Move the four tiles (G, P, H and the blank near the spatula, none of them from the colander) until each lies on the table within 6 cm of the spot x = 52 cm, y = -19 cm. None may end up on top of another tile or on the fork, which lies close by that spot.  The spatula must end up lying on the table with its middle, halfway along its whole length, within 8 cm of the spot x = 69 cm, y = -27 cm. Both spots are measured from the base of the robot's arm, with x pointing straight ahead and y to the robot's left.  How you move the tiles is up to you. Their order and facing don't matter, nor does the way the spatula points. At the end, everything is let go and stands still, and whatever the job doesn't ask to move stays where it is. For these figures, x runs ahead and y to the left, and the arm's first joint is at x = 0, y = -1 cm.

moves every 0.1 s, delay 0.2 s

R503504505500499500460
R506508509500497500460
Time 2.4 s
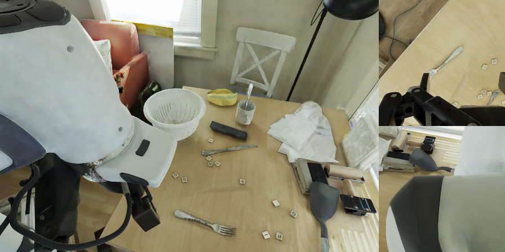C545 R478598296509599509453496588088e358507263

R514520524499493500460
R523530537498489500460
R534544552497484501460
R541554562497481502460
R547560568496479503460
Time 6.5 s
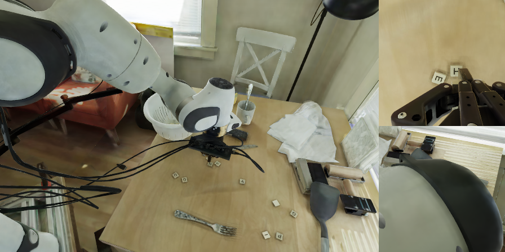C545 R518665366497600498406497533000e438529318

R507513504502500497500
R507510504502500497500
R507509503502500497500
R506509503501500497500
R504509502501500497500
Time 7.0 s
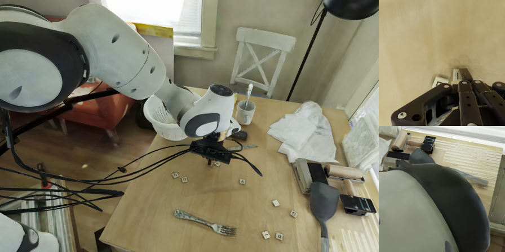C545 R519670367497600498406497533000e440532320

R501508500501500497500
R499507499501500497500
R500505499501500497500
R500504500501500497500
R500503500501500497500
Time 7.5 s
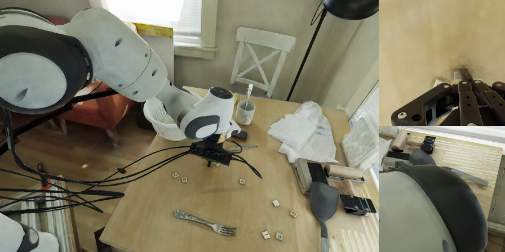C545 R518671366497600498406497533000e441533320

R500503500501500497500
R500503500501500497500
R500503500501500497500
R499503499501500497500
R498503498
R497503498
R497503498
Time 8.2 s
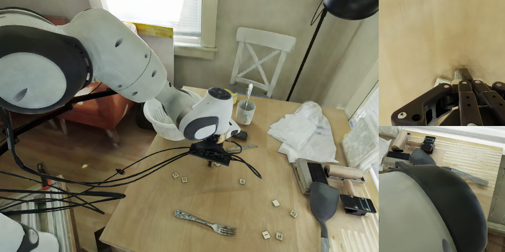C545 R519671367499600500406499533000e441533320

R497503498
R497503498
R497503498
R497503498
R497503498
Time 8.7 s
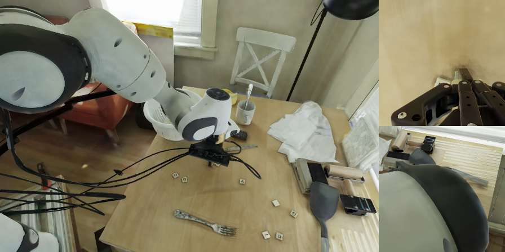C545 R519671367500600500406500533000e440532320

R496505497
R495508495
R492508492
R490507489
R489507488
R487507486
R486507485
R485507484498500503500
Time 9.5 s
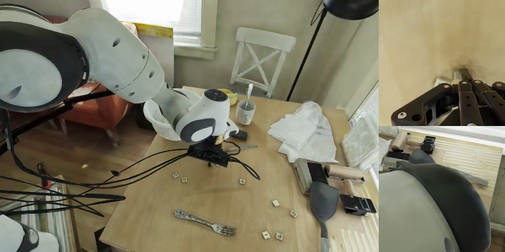C545 R519671366502600501406501533000e440531319

R486507485498500503500
R487507485498500503500
R488507486
R489507487
R490507488
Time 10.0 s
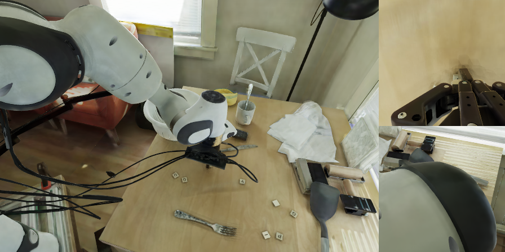C545 R517671364501600501406501534000e439530319

R491507489
R492507490
R492507490
R493507491
R493507491
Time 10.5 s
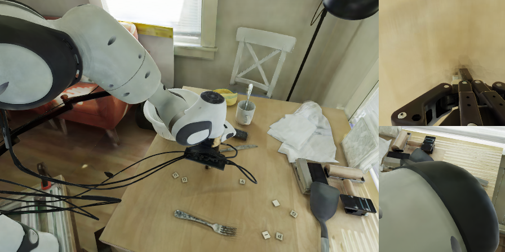C545 R516671364501600501406501534000e439529318

R493507491
R493507491
R493507491
R493507491
R493507491
R493507491
R491507489
R490507488
R490507487
R490507487
R490507488
R491507489
R493504492
R495500495
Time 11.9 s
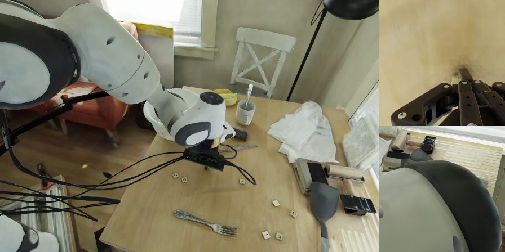C545 R515671363501600501406501534000e439529318

R499490499
R502480504
R503470505498500502535
R504461506498500502535
R502461504498500502532
R501466502498500502522
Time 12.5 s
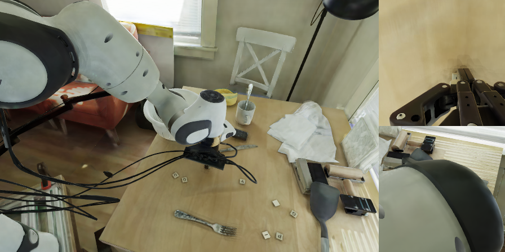C545 R516668364501600501406500534013e438528317

R500476499498500501513
R499484498
R498489497497500502500
R498491497497500502500
R498491497497500502500
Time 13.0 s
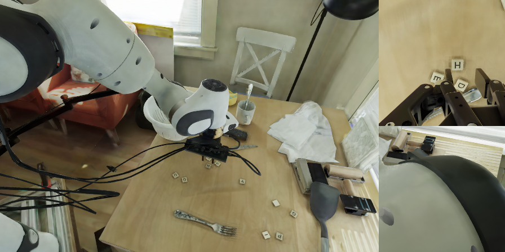C545 R516662365501600502406500534036e436525316

R499491497497500502500
R500491498
R502492499
R502495499
R502498499
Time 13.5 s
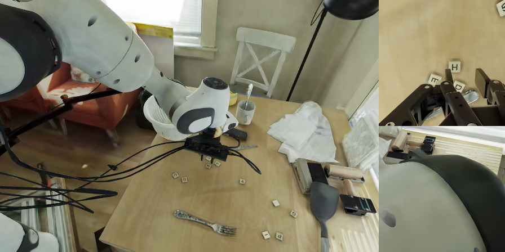C545 R516660365499600500406499533036e435524316

hold
R501502500
R500502500
R500502500
R500502500
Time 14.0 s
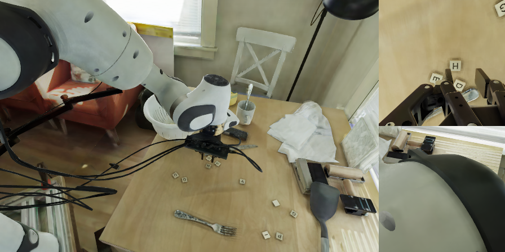C545 R516659364499600499406499534036e435524316

R501502500
R501502500
R500502500
R500502500
R502508501
R504514502
R506523503
R509527505
R510525506
R510523506502499498500
R510519506502499497500
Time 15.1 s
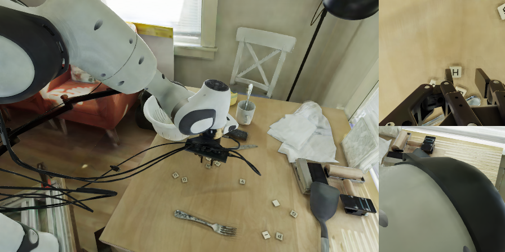C545 R515665364497600497406498533036e437527317

R509515506503500497500
R508511506503500498500
R507508505503500498500
R507507506503500498500
R507508506503500498500
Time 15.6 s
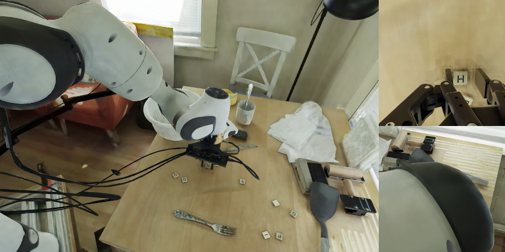C545 R516671364498600497406499533036e439531319

R504508504503500498500
R501508503503500498500
R501506502503500498500
R501504503503500498500
R501504503503500498500
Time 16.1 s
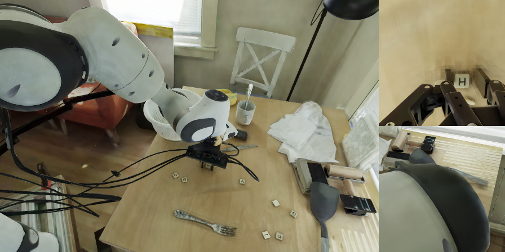C545 R516673364498600497406499533036e440532320

R501504503503500498500
R501504503503500498500
R501504503503500498500
R499503502
R498503501
R497503501
R497503500
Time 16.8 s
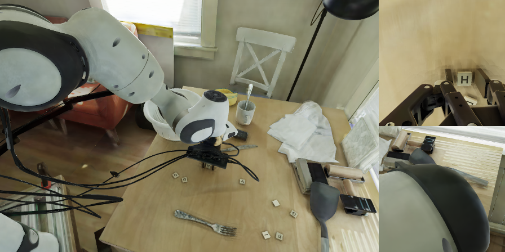C545 R517673364500600498406501533036e440532320

R497503500
R497503500
R497503500
R497503500
R497504500501499501465
R497504500501499501465
R497504500501500501468
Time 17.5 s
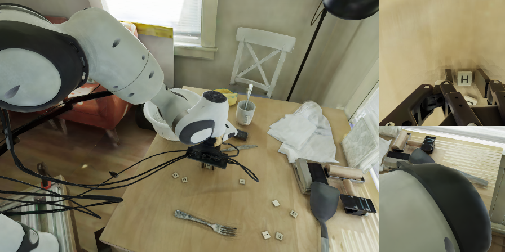C545 R517673365500600499406501533032e440531319

R497502498500500501478
R498495498500500501483
R498488498500500501483
R498468497500500501483
R498449496
R498438486
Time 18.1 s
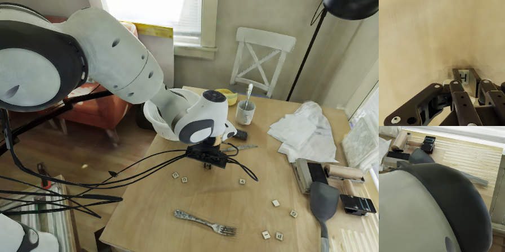C545 R517672365501600499406501533017e439530318

R497435474
R499449452499501502490
R500465433498501502490
R502479416498502503490
R503487407498502503490
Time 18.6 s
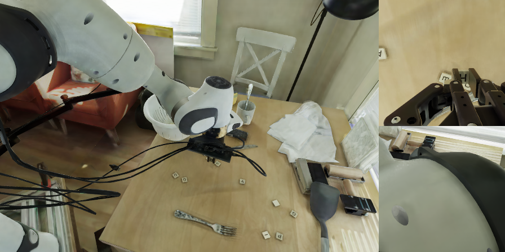C545 R520657358502600501407501536017e435523312

R504490413499502502490
R504490422
R502500444500501500490
R501510461
R499520481
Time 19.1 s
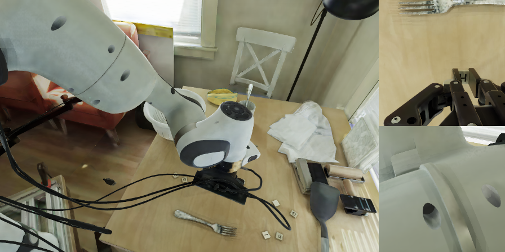C545 R524657325499600499408500539017e436519302

R500529493
R502529500
R504527502
R505517503
R507508503
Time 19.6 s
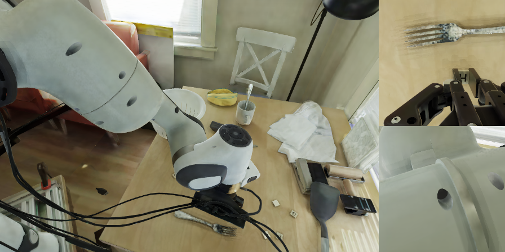C545 R522668319499600498408500540017e439521301

R508502503
R508499503
R508497503
R508497503
R508496503
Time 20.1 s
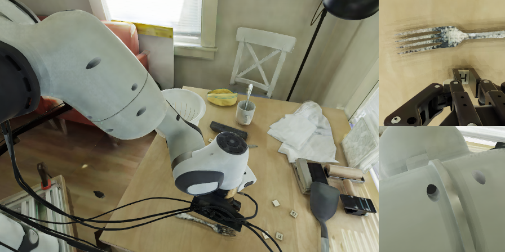C545 R521671319500600498408500540017e442524302

R508496503
R508496503
R508496503
R507496503
R504498502
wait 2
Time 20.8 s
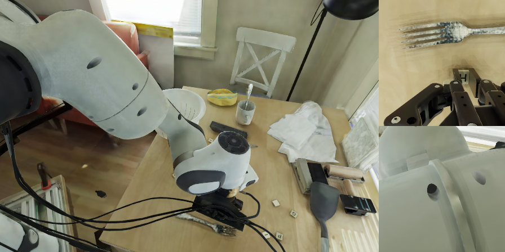C545 R524670320501600499408501539017e442524302

R498500500
R498499499
R498499499
R498499499
hold
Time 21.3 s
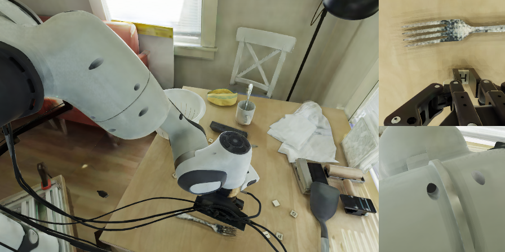C545 R524671320500600499408500539017e442524302

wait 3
R500502500
R501505501
R501505501500500500514
R501505501500500500511
R501504500500500500511
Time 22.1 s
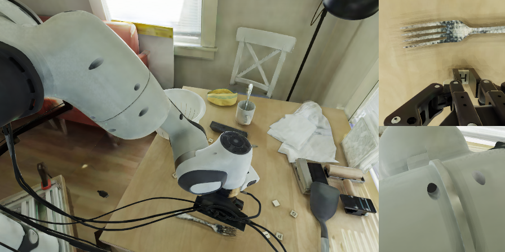C545 R523671320499600499408500539017e442524302

R502503500
R502494500
R502485500
R502464501500501500500
R501445500
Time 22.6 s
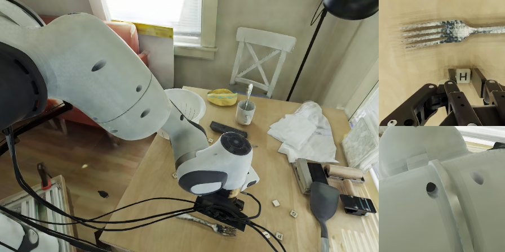C545 R524671320499600499408500539028e442524302

R513441500500508500508
R524445499500515500508
R547464499499526500505
R566482502498535500500
R585498505498542500500
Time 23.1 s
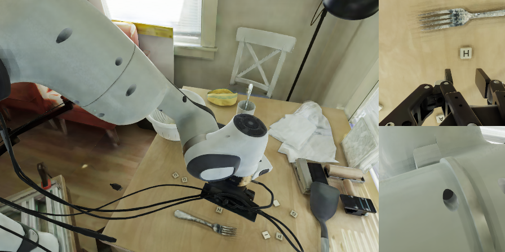C545 R532654322499600502413499549036e440523301

R598510508497546501500
R597522509497543501500
R593529509497540501500
R577526508497531500500
R565517507497523498500
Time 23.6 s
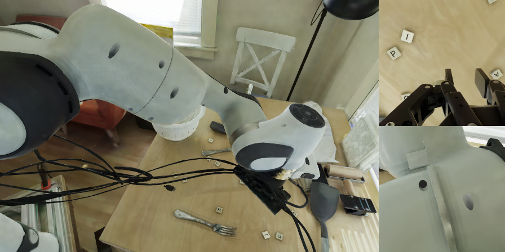C545 R559655324497600503449496586035e452537304

R547504507497514497500
R528498504497508498500
R515496502496505498500
R509496500497504499500
R505496499497504499500
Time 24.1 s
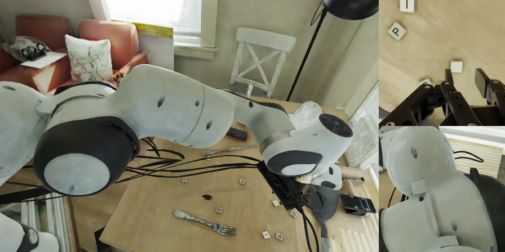C545 R573660327498600503464497593035e461556305

R504497498497503499500
R503498498497503499500
R501499499497502500500
hold
hold
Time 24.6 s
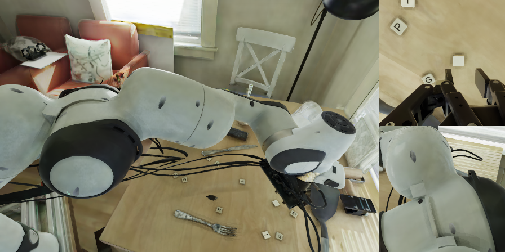C545 R575659326499600501467498594035e462558305

hold
R500500498
R500500498
R500499498
hold
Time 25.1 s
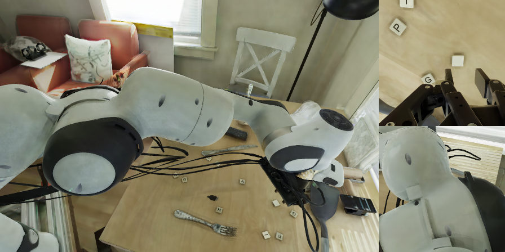C545 R575660327499600500467500595035e462559306

hold
R498506500
R497512501500501500500
R498521501
R501526502
R503524503
R506522504
R508518504501501497500
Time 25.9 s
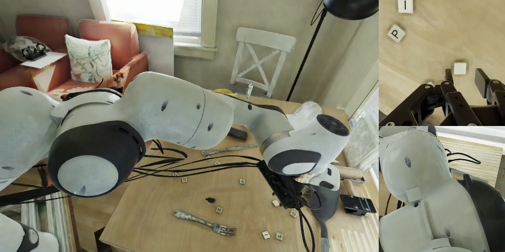C545 R573665326497600499468500595035e462561306

R509515504502501497500
R509511504502501496500
R508508503502500496500
R508507503502500497500
R507508503502500497500
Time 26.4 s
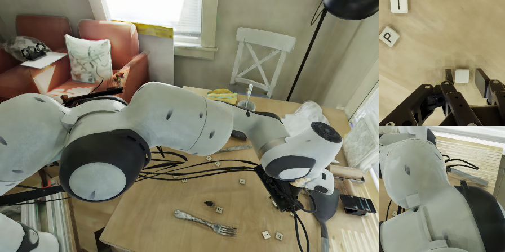C545 R573670326497600498468501595035e463565307

R504508502502500497500
R501508502502501497500
R501506502502501497500
R500505502502501497500
R500503502503500498500
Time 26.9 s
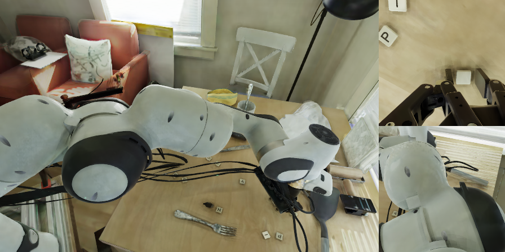C545 R573672326497600498468501595035e463566307

R500503502503500498500
R499503503503500498500
R499503503502500498500
R498503502
R497503502
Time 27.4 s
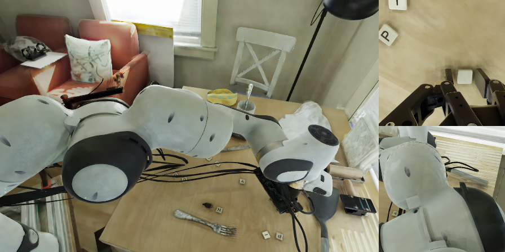C545 R574672326499600498468501595035e463566307

R496503502
R496503502
R496503502
R496502502
R496503501
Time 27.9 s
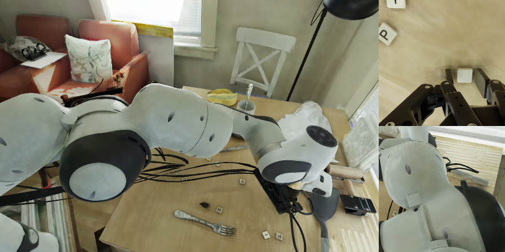C545 R574673326500600499469501595035e463565307

R497502501
R497502501
R498502500
R498502500
R498503500500499501465
R498503500500499501465
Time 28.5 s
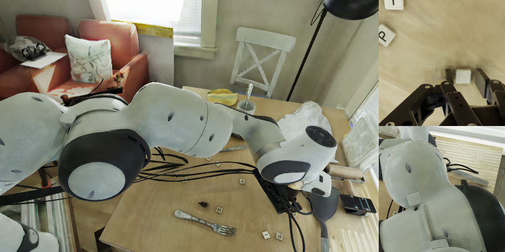C545 R574673327500600500469500595035e463564307

R499503499500500501469
R499504496500500501479
R499493496500500501483
R499485496500500501483
R498464496500499501483
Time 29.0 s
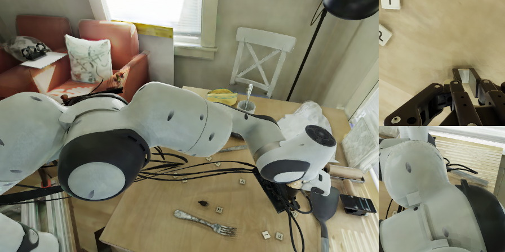C545 R573672327500600500469500595017e462562307

R497443496
R485435494500493501490
R471435491499488501490
R444452486499477501490
R424468483498469501490
R407480480499462500490
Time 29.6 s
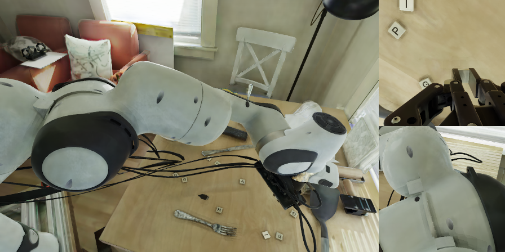C545 R569658326500600501458499591017e458550305

R394486477499459500490
R386492474499459502490
R382498470498461503490
R399510472499468502490
R426513477500475499490
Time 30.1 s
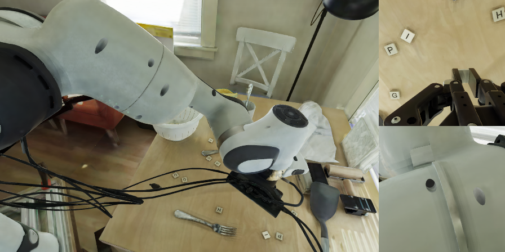C545 R539654321499600500419499559017e444526301

R458518483501485498490
R481524487500492497490
R498524491500497497490
R509523493500499497490
R515516495500500497490
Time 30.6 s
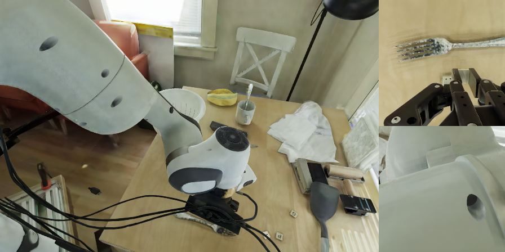C545 R516665316497600499408497539017e436518298

R518510495500501497490
R522505496500501497490
R525502497501502497490
R525499497501502497490
R525498497501502497490
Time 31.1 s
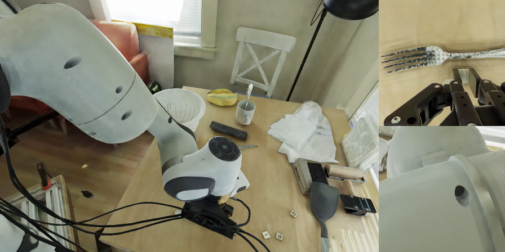C545 R515671316497600499408497538017e439520299

R524498496500502497490
R523498497500501497490
R522498497500501497490
R519498497
R514499497
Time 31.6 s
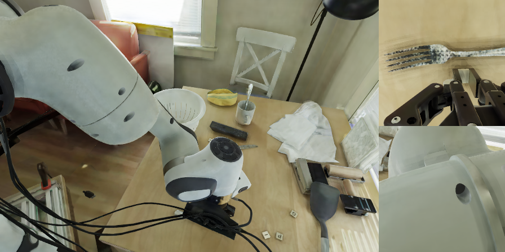C545 R517670316498600500408499538017e440521298

R507500497
R502500498
hold
R498499499
R498499500
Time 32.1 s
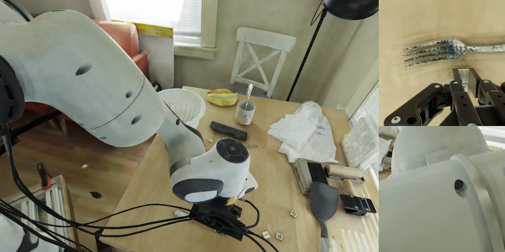C545 R521670315500600500408500539017e441522298

R498499500
R498499500
R498499500
R498499500
R498499501
R498499501
R498499500
R498499500
R499502499
R499506500
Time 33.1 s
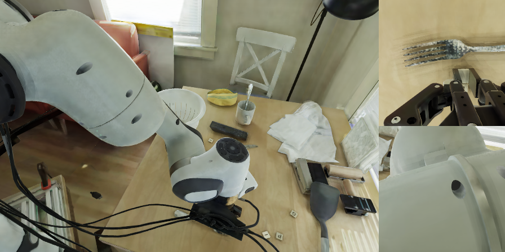C545 R521670315500600499408500539017e441522299

R499506500500501500514
R499506500500501500511
R500505500500501500511
R501504501
R501495501
R501487501
